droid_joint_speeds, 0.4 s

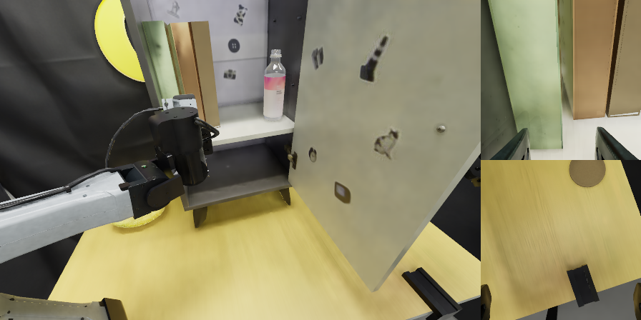R joints -12 76 98 -85 -7 -12, 268 -348 314, 47 2 -88, 3 -100 -1, 98. L joints -40 69 58 10 -63 0, 348 215 380, 92 39 -1, 39 -92 -2, 46. Camera -77 15 581, 82 13 -56, 13 -99 -5

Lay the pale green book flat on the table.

[0.00, 0.00, 0.00, 0.00, 0.00, 0.00, 0.00, 0.17, 0.14, 0.09, 0.06, 0.18, 0.01, 0.53]
